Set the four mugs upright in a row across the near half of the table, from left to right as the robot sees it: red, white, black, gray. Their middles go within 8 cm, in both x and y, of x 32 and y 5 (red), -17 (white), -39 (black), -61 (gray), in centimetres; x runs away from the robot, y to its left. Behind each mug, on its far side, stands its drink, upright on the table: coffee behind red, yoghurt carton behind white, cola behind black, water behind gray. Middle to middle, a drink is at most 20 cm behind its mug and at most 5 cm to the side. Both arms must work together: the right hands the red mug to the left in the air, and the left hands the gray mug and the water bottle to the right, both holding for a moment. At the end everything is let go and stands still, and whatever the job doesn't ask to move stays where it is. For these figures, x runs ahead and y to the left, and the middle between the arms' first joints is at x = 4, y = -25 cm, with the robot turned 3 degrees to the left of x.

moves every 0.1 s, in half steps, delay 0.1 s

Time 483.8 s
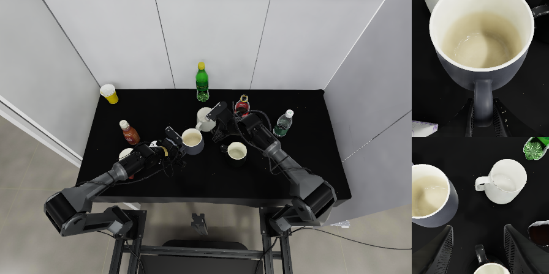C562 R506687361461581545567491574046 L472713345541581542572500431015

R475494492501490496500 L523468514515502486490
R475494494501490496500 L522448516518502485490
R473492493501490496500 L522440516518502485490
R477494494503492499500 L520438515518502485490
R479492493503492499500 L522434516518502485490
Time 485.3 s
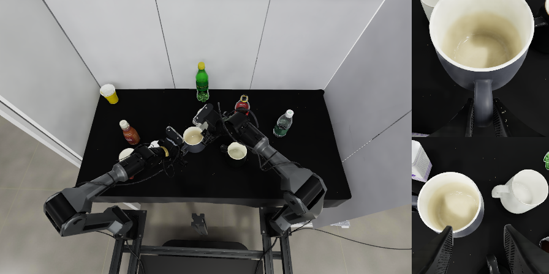C562 R497689359460582540559491580046 L474710347544577546572500431015

R496490499 L518446510513502485490
R497490497 L518448510514502488490
R497490497 L515448511514500488490
R498490499 L515448511514500488490
R498490499 L515448511513502485490
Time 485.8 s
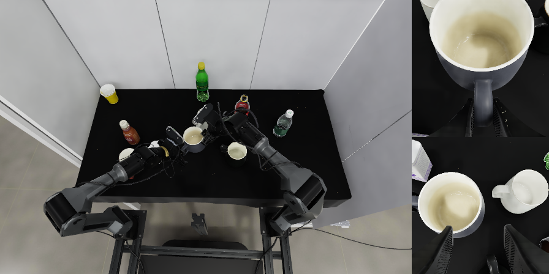C562 R497689359460582540559490580046 L474710347544577546572500431015

R498490499 L516448509513502485490
R498490499 L515448511514502488490
R500500500500500500500 L500500500500500500490
L500500500
L502494501
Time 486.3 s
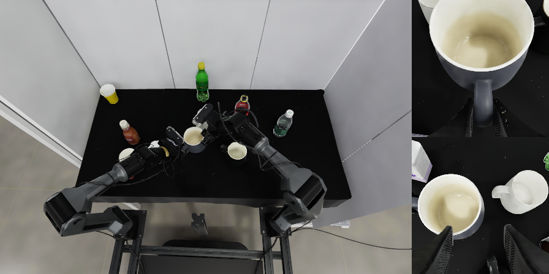C562 R497688359459582540559490580046 L474711346544578545572500430015

L505484504
L508476507506500494490
L508474509508500494490
L508474509508500494490
R494504494499498496500 L508474509508500494490
R487508489497494491500 L510474509507500492490
R477532501496496492500 L508474509507500492490
R470554515 L510474508508500494490
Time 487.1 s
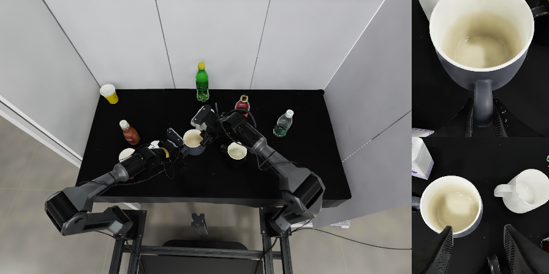C562 R495691358461584537557490582046 L473713346542580543572500430015

R466568527 L510474508508500494490
R467570529 L508474509508500494490
R470560528502500501500 L510472508507500492490
R474548523 L510472508507500492490
R479538518 L510474508507500492490
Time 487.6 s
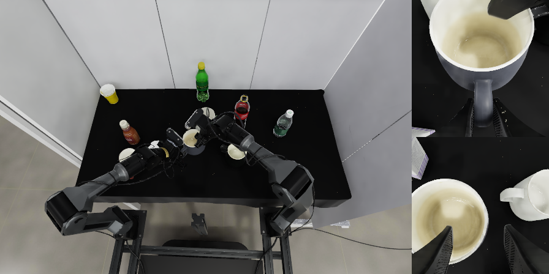C562 R490703363463585536556490582046 L473713346542580543572500431015

R485526514 L511474506507500492490
R488522511 L511472506509502492490
R489520509 L510472508509502492490
R491518508 L510472508509500492490
R491518508 L512470508509500492490
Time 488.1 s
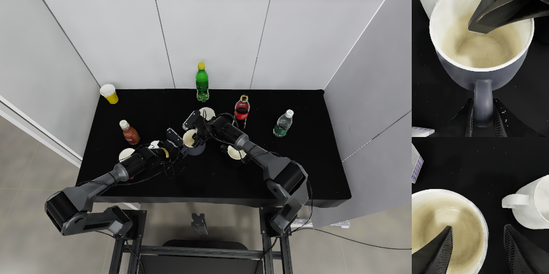C562 R487709366462585537556490582046 L473713345542580543572500430015

R492518506 L512470508507500492490
R492518506 L512470508507500492490
R492518506 L511470510509500492490
R495514503501500498460 L511470510509500492490
R498510499501500498460 L511468510509500490490
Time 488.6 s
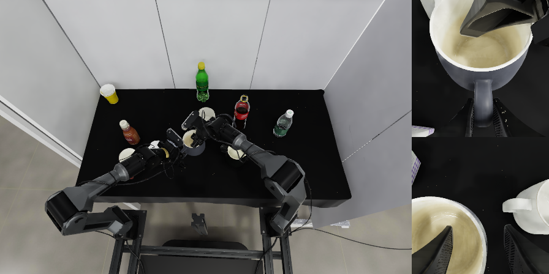C562 R486711367462585537556490582031 L473714345541580542572500430015

R500506500501500498469 L511466510509500490490
R502506501501500498485 L511466510509500490490
R502504501500500500485 L511466510509500490490
R502504501500500500485 L511466510509500490490
R502504501 L511466510509500490490
R502504501 L511466510509500490490
R502504501 L511468510509500490490
R502504501 L511468510509500492490
L510470509509500492490
L509470511509500492490
R501504498 L509470511509500492490
R501504498 L509470511509500492490
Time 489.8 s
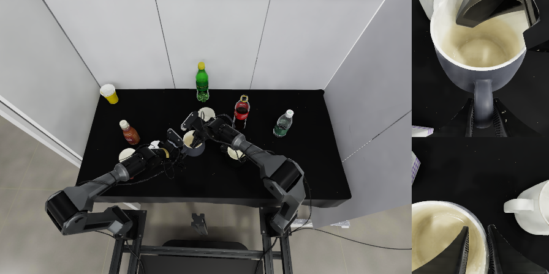C562 R485712367462585537557489582016 L473714345542581542571500430015

L510470509509500492490
L510470509509500492490
L510470509509500492490
L510470509509500492490
L511470510509500492490
L510472509509500492490
L510476509506500494490
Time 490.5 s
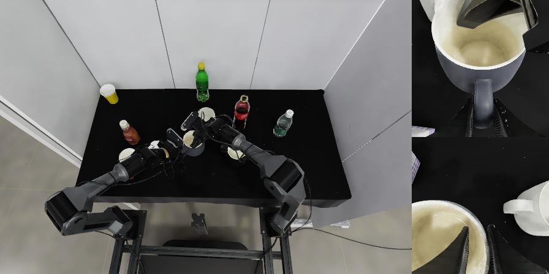C562 R486712367462584538556489582015 L473713345542580543571500430015

L510478509506500494490
L510480509506500494490
L508480507506498494490
L508480507504498493490
L508482507504498493490
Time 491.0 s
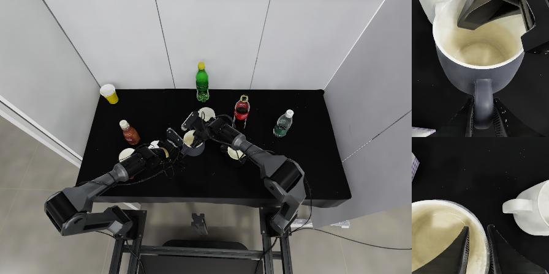C562 R486712367462584538556489582015 L473713345542580543571501430015

L508482507504498493490
L508482507504498493490
L508482507504498493490
L508482507504498493490
L508482507504498493490
L508482507504498493490
L508484507504498493490
L508484507504498495490
L508486507504498495490
L508486507504498495490
L506486506504498495490
L506486506504500495490
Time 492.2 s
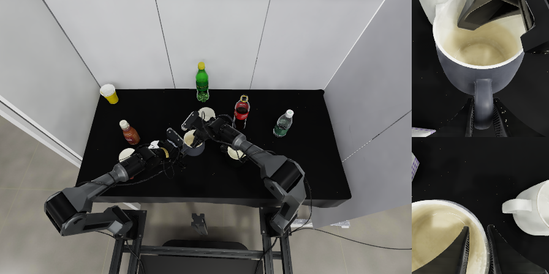C562 R486711367462584538556489582015 L473712345542580544571501430015

L506486506504500495490
L506486506504500495490
L506486508504500495490
L506486506504500495490
L506486506504500495490
L506486508504498495490
L504494506501498496534
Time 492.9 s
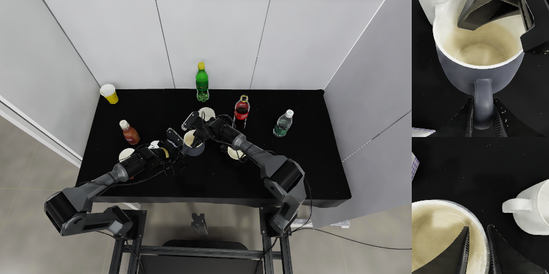C562 R486711367462584538556489582015 L473712345542580543571501430015

L503500503501498498534
R496490501 L499518497497500503526
R488454511511500510490 L481574475481502519507
R482428517518500516490 L464580457474504527500
R481418521519500519490 L453570445472504529500
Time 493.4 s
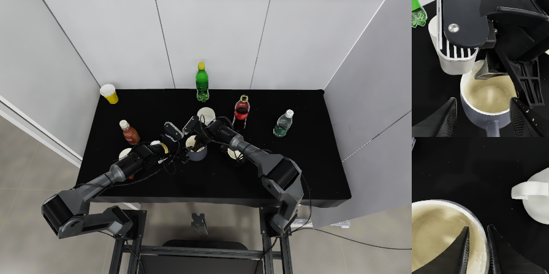C562 R488719365467589532556491583014 L477702350550568553573499431048

R481414521521500519490 L442548433474504529500
R480412523521500519490 L436530426474504527500
R481414521521500519490 L436520426475504525500
R482400522521500519490 L446528440477504524500
R486384518521500519490 L454540454479504525500
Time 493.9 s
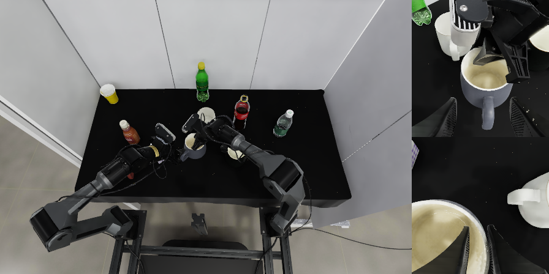C562 R487714366465587535556490582014 L470693343550569552573499432048

R501368515519502519490 L465556465477504524500
R518360508516504516490 L471562474477504524500
R530362504515506513490 L473566479477504526500
R552382502513508511490 L476566484477504526500
R569402501513512511490 L479568487477502526500
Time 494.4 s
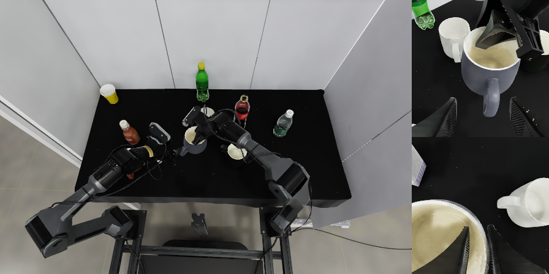C562 R490698365463585538557489581014 L468688342551567553573498432048

R580414501511514510490 L483570488477502526500
R585432498512516508490 L487576494475502525500
R589448497510516508490 L490580499474502527500
R589456497510516508490 L491582501474502527500
R562458503512512508490 L487582494474502527500
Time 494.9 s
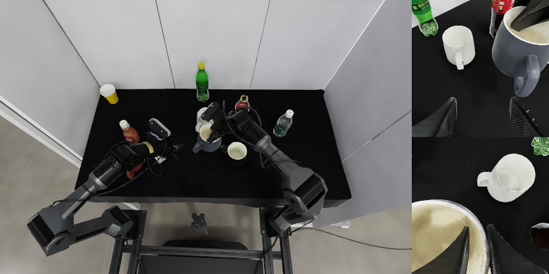C562 R506692363467585541565489575014 L470685344552566554574498432048

R560458503512514508490 L489584496472502527500
R568458499512516508490 L494584500473502525500
R583460498512520508490 L496584505472502527500
R560460503513514506490 L492586498474502527500
R560460503513516506490 L494586500475502525500
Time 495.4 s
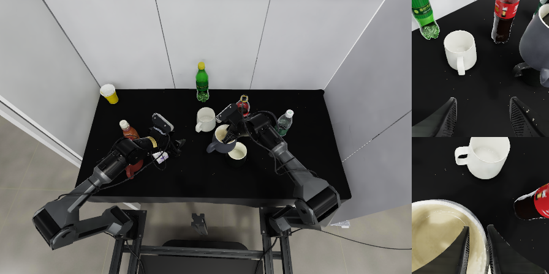C562 R522692361473585544573489567014 L472684349551566555574498433048

R567462501513518506490 L497588503475502525500
R585462498513522506490 L501588511475502525500
R561462501513516506490 L496586505475502525500
R561462501513516504490 L498586508475502525500
R570464499513520504490 L501586511475500525500
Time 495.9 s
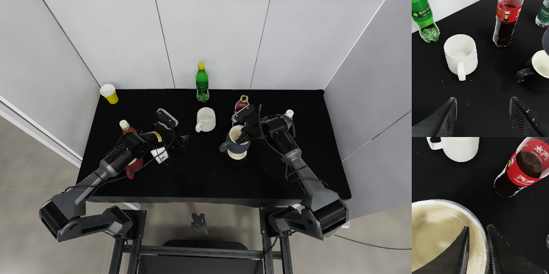C562 R535692359478586547580488559014 L475684353550567554575498434048

R585466496511526504490 L505588516475500525500
R561464499511518504490 L498590506476500524500
R561466499513520504490 L498592508475500525500
R570466499514522502490 L502592513475500525500
R585466498514528502490 L506592519475500525500
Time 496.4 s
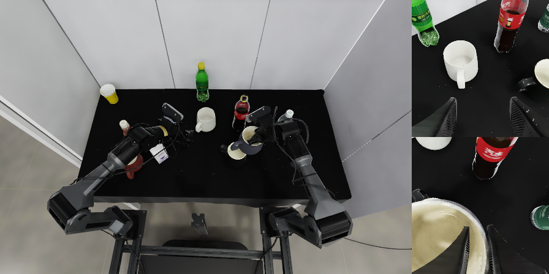C562 R548692358485586549587488547014 L479684358550568554576496435048

R590466496512530502490 L508596521473500525500
R590466496512532502490 L507600523473500525500
R583466496512530502490 L506600521473498525500
R583468496512530502490 L506602521473498525500
R586470494513532500490 L509602524473498525500
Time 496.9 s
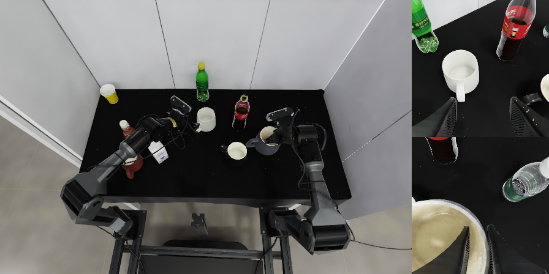C562 R566691355496587550595488527014 L485686367549569554577495436048

R580470494513530500490 L506604521473500525500
R579478496513530500490 L505608518472500527500
R582488495513530498490 L503610518472500527500
R579492496513528498490 L501610515472500527500
R566508505516524497490 L500614513470500528500
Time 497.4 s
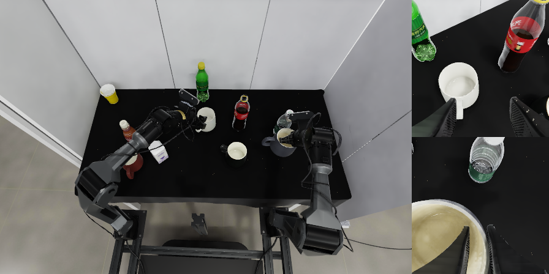C562 R585695351508588547599489504014 L492688376548569554578494438048

R555524512518520497490 L500618513470498528500
R548536514518518495490 L498618512470498528500
R536542518518512495490 L497620510470498528500
R525546521518508495490 L496620507470500528500
R520550523516506495490 L494622506470500528500
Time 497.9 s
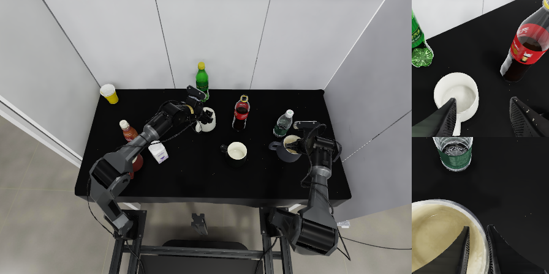C562 R592709350513588546599488494014 L498692383547571553580492440048

R515524524516504495490 L486616498470500528500
R515526526516504495490 L485616495470500528500
R517530526516504495490 L487618496470500528500
R517538526516504495490 L487620496470500528500
R517528526516504497490 L484618493470502528500
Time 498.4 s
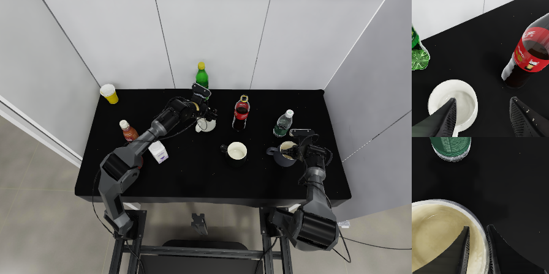C562 R592723350513588546599489493014 L502696388546572552580491441048

R514516521514502496490 L480618489470502528500
R513508519511502497490 L477614486472502529500
R510504516509502497490 L478614484472502529500
R510500516509502497490 L476612482472502527500
R508500513507502498490 L475610481472502527500
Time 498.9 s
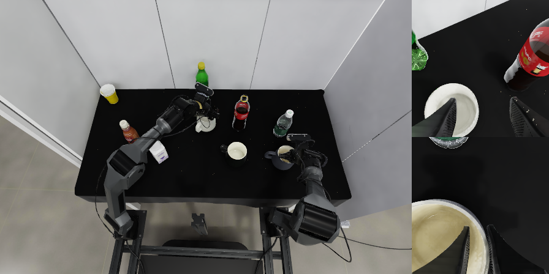C562 R592729350513588546599489493014 L503699390545574551581491442048

R508506509 L473608479472502527500
R506512506 L475606479472502527500
R505516504500502500490 L473606479472502527500
R503522499 L473606479472502527500
R503522497 L471606478472502527500
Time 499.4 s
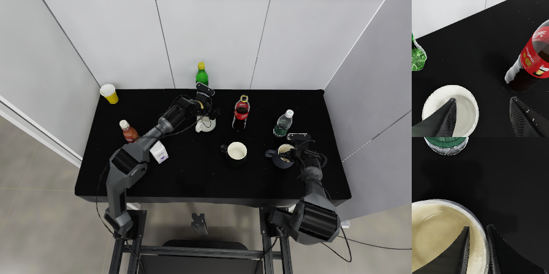C562 R593729352514586549599488492014 L504700392544574551581491442048

R503518499 L472604476472502527500
R501518496 L471602474472502527500
R502518494 L469602473472502527500
R500518494 L469602473472502527500
R500518494 L469602473472502527500
R500518494 L469602473472502527500
R502518494 L469600473472502527500
R502518494 L470600476473502525500
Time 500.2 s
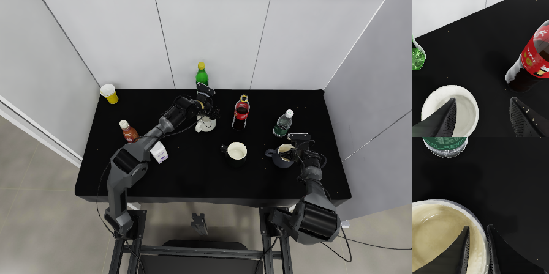C562 R593729352514586550599488492014 L504702391543576549581491442048

R500518494 L473588474476502522500
R500518494 L474576477479502520500
R500518494 L476572476481502519500
R502518494 L476568476481502519500
R502518494 L476570477481502519500
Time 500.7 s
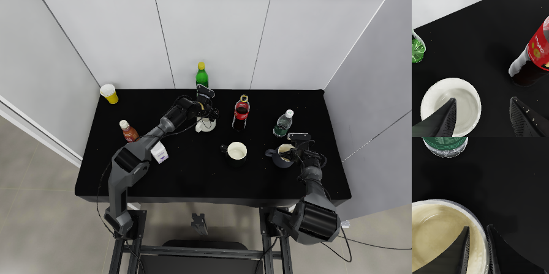C562 R593729352514586550599488492014 L503705391542577548581491443048

R500518494 L478566478481502519500
R500518494 L478566478481502519500
R500518494 L478566476481502519500
R502518494 L478566476481502519500
R502518494 L478566478481502519500
R500518494 L478566478481502519500
R500518494 L478566476481502519500
R500518494 L478566476481502519500
R502518494 L478566478481502519500
R502518494 L478566478482502517500
R500500500500500500490 L500500500500500500500
hold
L497510497
R503508499 L489528488491502508500
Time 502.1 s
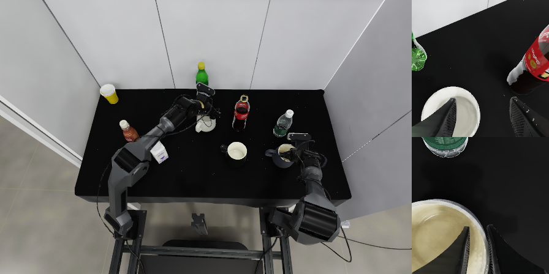C562 R593729352514586550599488492014 L504700394545573552582490443048

R503508499 L487542483487502513500
R503506499 L486542485487502513500
R501508498 L487542483488502511500
R501508498497500501533 L478564476482502517500
R503508499497502501533 L472586470476502524500
R503506499497500501525 L462606462470504528500
R503502499500500500506 L455622458466504533500
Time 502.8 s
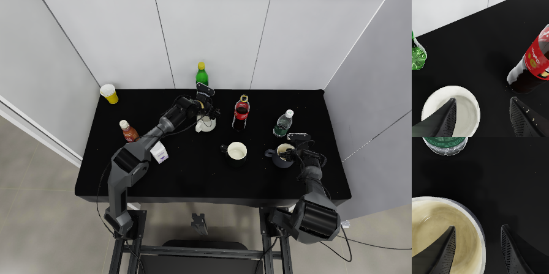C562 R593730352514586549599488492043 L503703392543575550582491443048

L457622459466504533500
R500484494 L465600465472504527500
R498468487 L473574474481504521500
R495442477 L477558480484504516500
R495422475 L479552481486504517500
